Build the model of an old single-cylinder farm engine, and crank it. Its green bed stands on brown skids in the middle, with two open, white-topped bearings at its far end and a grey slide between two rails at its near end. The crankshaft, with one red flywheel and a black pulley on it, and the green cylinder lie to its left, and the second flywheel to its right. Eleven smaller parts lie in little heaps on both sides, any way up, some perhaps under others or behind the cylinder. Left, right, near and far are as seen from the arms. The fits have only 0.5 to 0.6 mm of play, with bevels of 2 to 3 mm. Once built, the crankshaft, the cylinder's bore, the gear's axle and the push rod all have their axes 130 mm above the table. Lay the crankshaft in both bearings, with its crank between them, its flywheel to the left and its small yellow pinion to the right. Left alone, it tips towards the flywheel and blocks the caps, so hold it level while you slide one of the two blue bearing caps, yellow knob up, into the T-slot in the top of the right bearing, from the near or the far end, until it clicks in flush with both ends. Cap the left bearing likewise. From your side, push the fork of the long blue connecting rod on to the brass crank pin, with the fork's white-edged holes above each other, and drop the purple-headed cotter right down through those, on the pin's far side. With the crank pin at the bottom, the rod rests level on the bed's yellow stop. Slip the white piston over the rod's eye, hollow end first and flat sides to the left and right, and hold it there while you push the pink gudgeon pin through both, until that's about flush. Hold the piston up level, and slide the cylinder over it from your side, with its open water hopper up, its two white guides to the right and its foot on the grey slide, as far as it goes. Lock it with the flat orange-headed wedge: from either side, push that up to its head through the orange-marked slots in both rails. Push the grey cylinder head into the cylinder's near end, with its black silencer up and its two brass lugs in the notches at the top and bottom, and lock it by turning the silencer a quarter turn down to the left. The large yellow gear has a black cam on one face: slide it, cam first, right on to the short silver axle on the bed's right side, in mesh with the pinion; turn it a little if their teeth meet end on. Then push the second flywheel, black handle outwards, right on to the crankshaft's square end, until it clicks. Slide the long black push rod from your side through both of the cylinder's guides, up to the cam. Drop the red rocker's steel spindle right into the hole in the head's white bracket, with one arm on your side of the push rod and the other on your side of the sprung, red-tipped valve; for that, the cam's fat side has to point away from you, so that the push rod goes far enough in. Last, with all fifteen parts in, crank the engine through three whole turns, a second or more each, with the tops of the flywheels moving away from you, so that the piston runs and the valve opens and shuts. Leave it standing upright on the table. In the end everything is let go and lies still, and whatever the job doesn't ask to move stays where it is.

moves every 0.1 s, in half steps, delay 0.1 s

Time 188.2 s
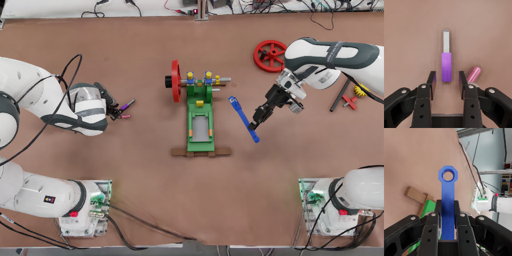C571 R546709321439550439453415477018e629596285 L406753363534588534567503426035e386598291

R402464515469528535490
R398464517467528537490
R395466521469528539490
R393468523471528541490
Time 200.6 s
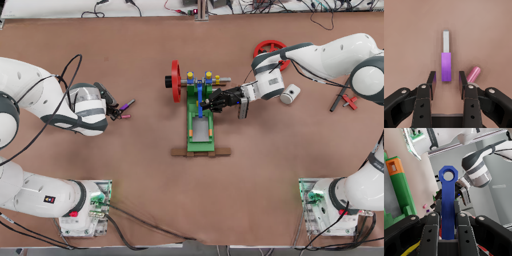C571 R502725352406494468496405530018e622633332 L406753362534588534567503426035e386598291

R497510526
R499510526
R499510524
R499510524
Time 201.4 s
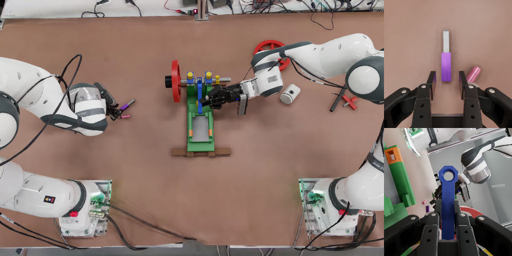C571 R502726356406493468497405530018e622635333 L406753362534588534567503426035e386598291

R500504508
R500504508
R500504508
R500504508
R500504506
R500504504
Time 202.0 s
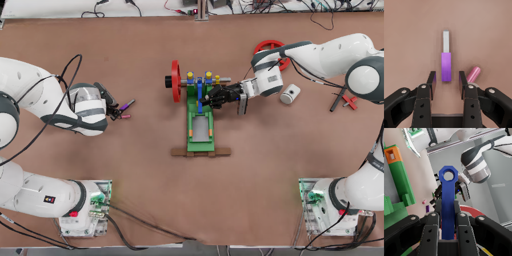C571 R502726357406493468496405531018e622636334 L406753362534588534567503426035e386598291

R500504504
R500504504
R500504504
R498504504
R498504504
R498504504
R498504502
R500504502
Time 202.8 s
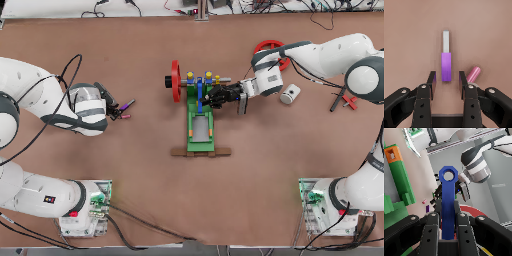C571 R502726357406493468496405531018e622636333 L406753362534588534567503426035e386598291

R500504502
R500504502
R500510500508502498490
R500518500514502498490
R500524498522502499490
R500530496528502499490
R500532496530502499490
R500534496532502499490
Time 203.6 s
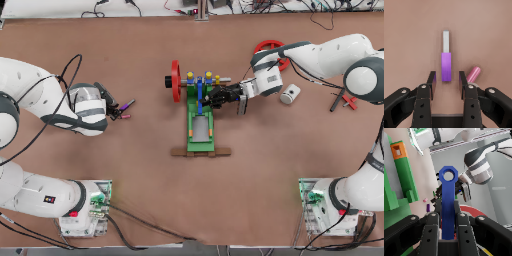C571 R502728357406496467497403522018e621636333 L406753362534588534567503426035e386598291

R500532496530500499490
R500532496530500499490
R500526498524500499490
R500526498524502501490
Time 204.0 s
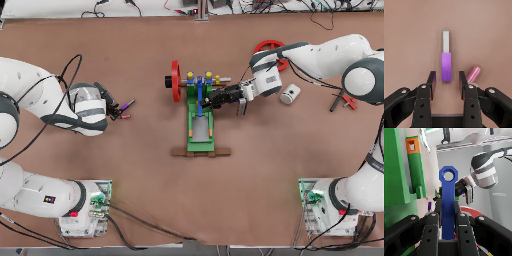C571 R502732356406500466496401511018e620636333 L406753362534588534567503426035e386598291

R500528498526502501490
R500526498522502501490
R500520498518502500490
R500514498512502498490
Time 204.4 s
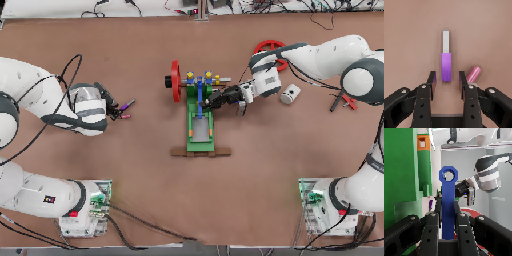C571 R502734356406502467497400504018e620636333 L406753362534588534567503426035e386598291

R500512498510502498514
R500510498508502498510
R500510498508502498510
R500510498508500498500
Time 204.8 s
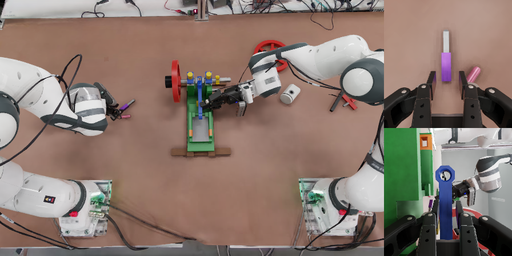C571 R502734356406502467497400503029e620636333 L406753362534588534567503426035e386598291

R500510498508500498500
R500510496508500498500
R500510496508502498500
R500510494506502498500
R500510494506500498500
R500510494506500498500
R500510494506500498500
R500510494506500498500
R500510494506500498500
R500508494506500500500
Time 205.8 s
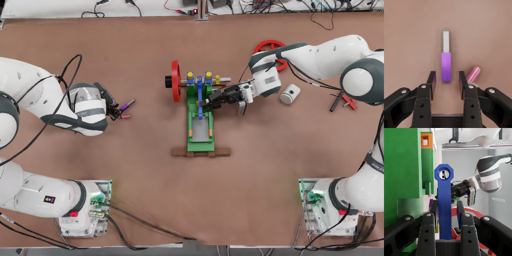C571 R502734356406503467497400502028e620636333 L406753362534588534567503426035e386598291

R500506494
R500506496
R500506496
R500506496
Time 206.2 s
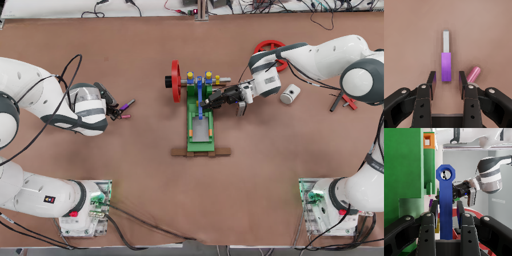C571 R502735356406503466497400500028e620636333 L406753362534588534567503426035e386598291

R500506496
R500506496
R500506496
R500506496
R500506496
R500506496
R500506496
R500506496
R500506496
R510504500 L506482506492504498500
R522504505 L510462510482508496500
R538504509 L514450508470508501500
R554502515 L514444504462510505500
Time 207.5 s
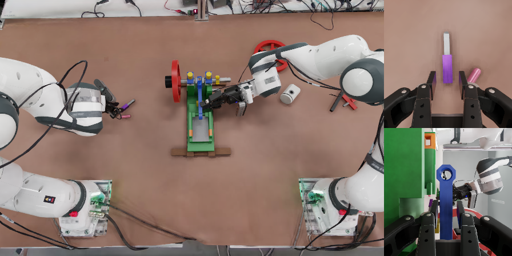C571 R504735357406503466497400499028e621636334 L408750365535590525564496423035e385597288

R564484508502498500500 L514448498460506517500
R566460494504494500500 L514454496457504527500e485486460
R555428471508490502512 L512468498463502535500
R543404453512486500512 L508480502469498541500
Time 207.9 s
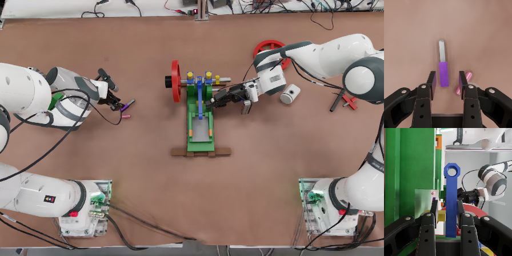C571 R511734358407504464498400496034e623633332 L410745365528596508562488422035e384595284

R534394441514484498512 L506490508477496541500
R528388435518480496500 L508498516487494542500
R528386435520478497500 L513506522495494538500
R530386437520476497500 L515512524499494534500
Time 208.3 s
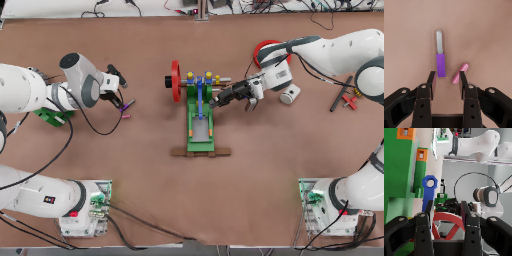C571 R512723352410507457499401488040e624625327 L410744364509600502565495424035e384595283

R532386443522474495500 L511528524501496526500
R533388449524474493500 L507542526501496522500
R531398457520476491500 L503550528502498516500
R533398465520476489500 L503558530500498510500
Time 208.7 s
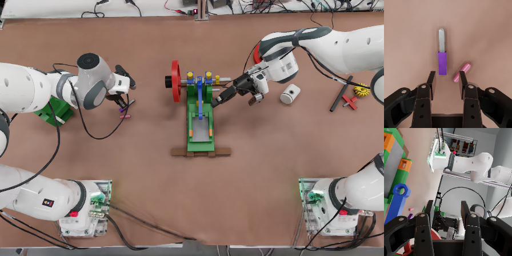C571 R514707346418515445502404472040e625614317 L411746363495600503567506426035e386596285

R533396471522476487500 L505560532
R531404477520478487500 L507554534
R528400491522480487500 L507544532
R528398503522480485500 L509532530
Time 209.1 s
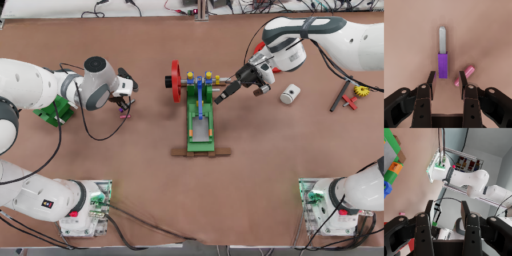C571 R517696344425524439502408461040e625608310 L410750364494600502568506427035e387597288

R526400509520480485500 L509524530
R524400519522480485500 L509520528
R523402529524480483500 L509518528
R521410531522482483500 L509518526
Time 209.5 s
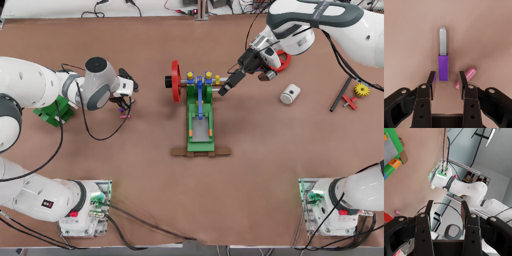C571 R520682348435539435503416446040e626604304 L410751364494600502568506427035e387598290

R515412538524484483500 L509520526
R513412544527484481500 L509520526
R511424540524486483500 L507520526
R503422544527486481500 L507520526
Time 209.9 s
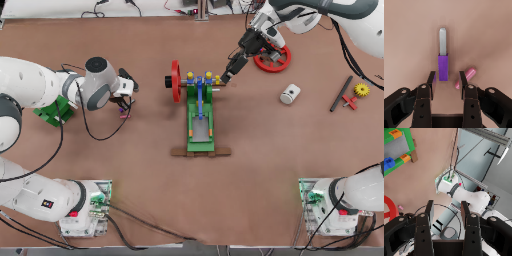C571 R521671355443554438503426433040e625604303 L411751364494600502568506427035e387598290

R497424550529486481500 L507520526
R493436544522490483500 L509520526
R475440547522492483500 L509520526
R459446549523492481500 L507520522
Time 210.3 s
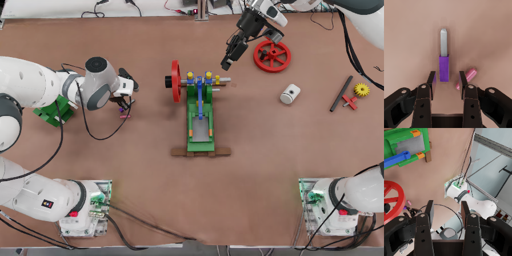C571 R519662361451568445503438421040e622605304 L411751365494600503568506427035e388598290

R457456545518492482500 L507518520
R443486524518494484500 L506516518
R440514506516496486500 L506514516
R442530494514500486500 L506514516
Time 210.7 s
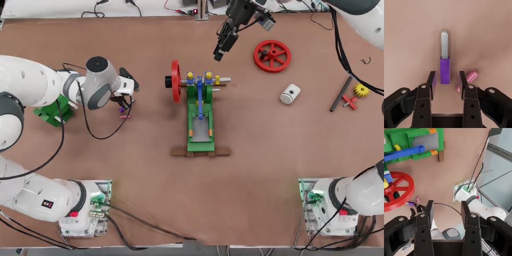C571 R512660365458576451504447415040e618608307 L411751365494600503568506427035e388598291

R454536487510502488500 L506516516
R468532487508504490500 L506514516
R484528490506506492500 L506514516
R494524492504506492500 L506516516
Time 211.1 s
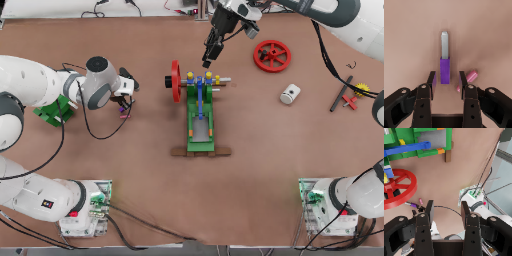C571 R504665362461580455504453412040e614609307 L411751366494600503568506426035e388598291

R502518492502506492500 L506516516
R504514492500506494500 L506516516
R504512492500508494500 L506516516
R504514490500508494500 L504516516
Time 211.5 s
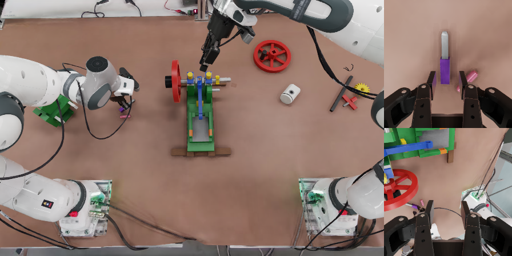C571 R503669361462581456504454411040e613610307 L411752366494600503567506426035e388599292

R504514488500506494500 L504514514
R504514486498506494500 L504512510
R506508488498506496500 L502508506
R508504492500506496500 L502504504
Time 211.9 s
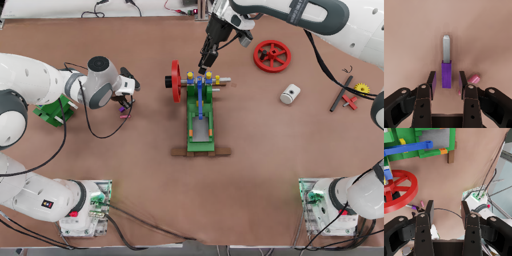C571 R502671360462581456503454411040e613610306 L411753367494600503567506426035e389599293

R510500494500506496500 L502502504
R510496494500506496500 L502500504
R512494492500506496500 L502502504
R512494492500506496500
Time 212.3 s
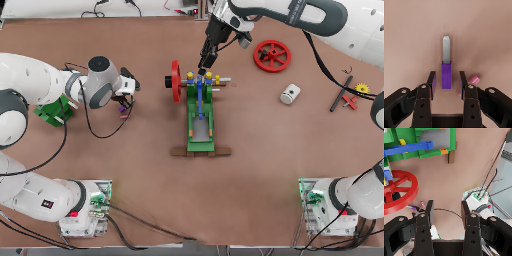C571 R502672360462581456503454411040e613609306 L412753367494600503567506426035e389599293

R512494492500506496500
R512494492500506496500
R512494492500506496500
R512492492498504496500
R512492494
R508494496
R508496496
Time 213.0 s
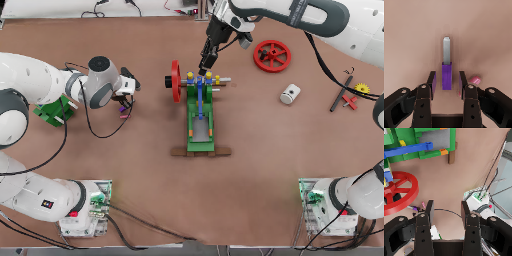C571 R503671360462582457501454411040e613609305 L412753367494600503567506426035e389600294

R506498496
R506498496
R506496496
R506496496
R506496496
R506496496
R506496496
R504498496
R504498496
R504498496
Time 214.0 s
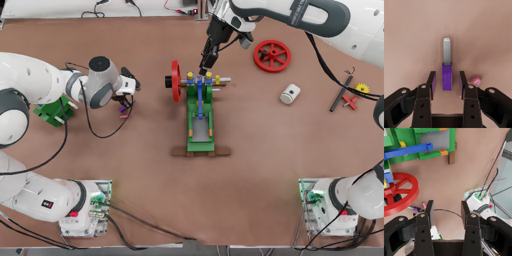C571 R503671360462582457501454411040e613608305 L412753368494600503567506426035e389600294

R502498496
R502498496
R502498496
R502498496
R502498496
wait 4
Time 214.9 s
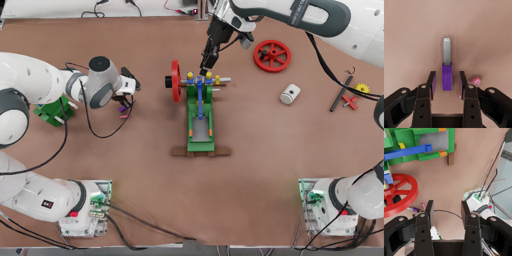C571 R504671359463582457501453412040e613608305 L412753368494600503567506426035e389600294

L498504500502502496500
L496510498502502494500
L496516498500502494500
L492524492
L492528492
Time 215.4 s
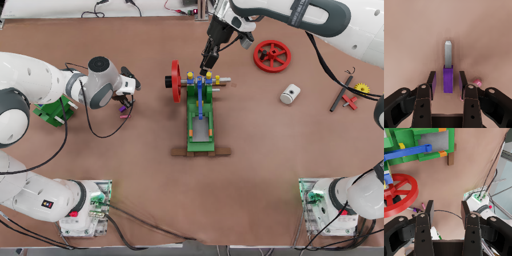C571 R504671359463582457501453412040e613608305 L412754369495600504567507426035e389600295

L494530492
L494524492
L494524494
L494522496
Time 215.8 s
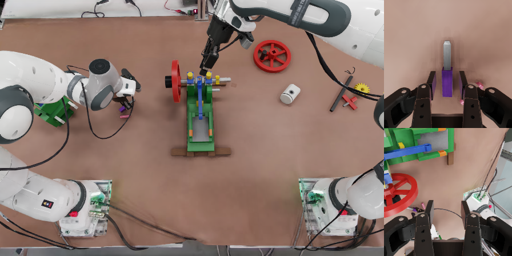C571 R503671359462582456501453412040e613608305 L412757368495600504567506426035e390601297

L494518498
L494514498
L494510498
L496508498
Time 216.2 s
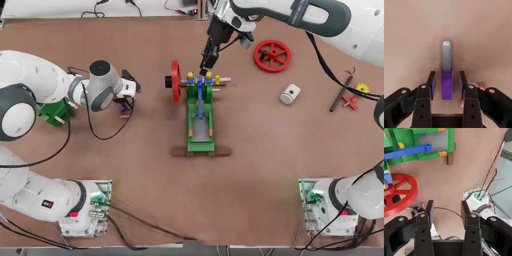C571 R503671359462582456501453412040e613608305 L412759368495600504567506426035e390602298

L496506498
L496506498
L498504498
L498504498
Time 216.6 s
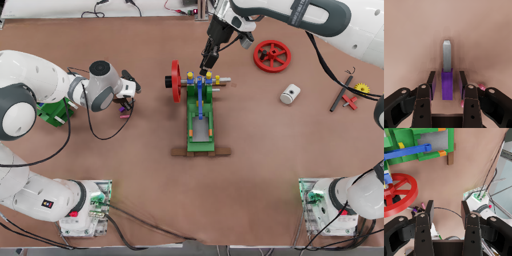C571 R503671359462582456500453412040e613608305 L411759368495600504567506426035e390602298

L498504498
L498504498
L498504498
L500504498
L502504496
L504502496
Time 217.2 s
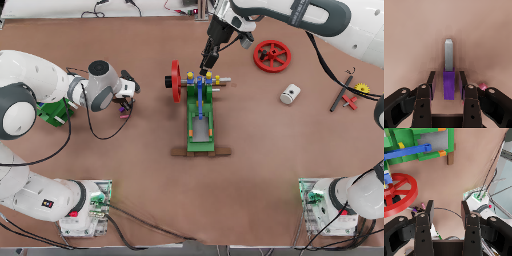C571 R503671359462582456500453412040e613608305 L410759368496600504566506426035e390602299

L506502496
L506500496
L506500496500500498466
L506500496500500498466
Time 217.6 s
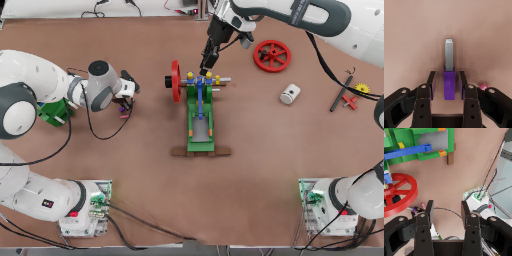C571 R503671359462582456500453412040e613608305 L410759368496600504566506425025e390602299

L506500496500498498467
L504500494500498498484
L504500494500498498484
L504500494500498498484
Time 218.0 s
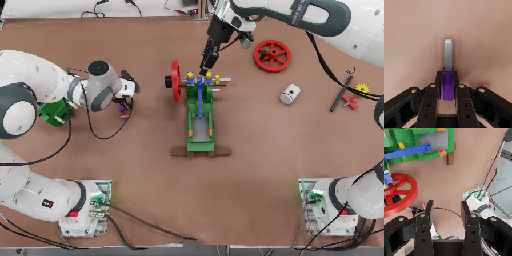C571 R503671359462582456500453412040e613608305 L411759368496600504567506426016e390602299

L504500494
L504500494
L504500494
L504500494
L504500492
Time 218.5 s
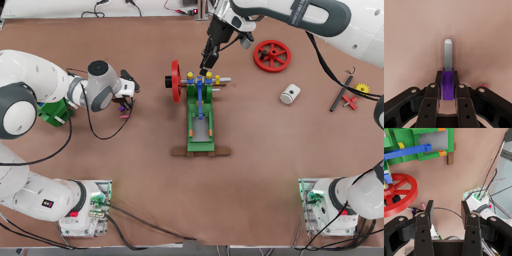C571 R503671359462582456500453412040e613608305 L411759369496600504567505426016e390602299

L504500492
L502500492
L502500492
L502500492
L502500492
L502500492
L502500492
L502500492
L502500492
L502500492
L502500492
L502500492
L502500492
L502500492
L502490492
L502478492
L502462492
L500446494
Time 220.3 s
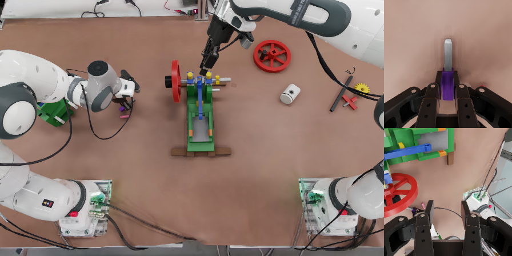C571 R503671359462582456500453412040e613608305 L412759368497600504567505426016e389602298

L502420492500506504490
L502400492502510508490
L526382485504518514490
L549374475507528520490
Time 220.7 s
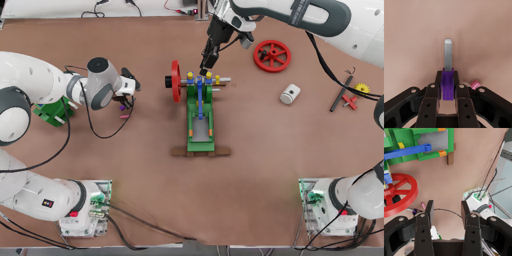C571 R503671359462582456500453412040e613608305 L414752368496600504565505424016e389599292

L565380470511536526490
L569390468513538530490
L563404472515540532490
L557414482517540532490
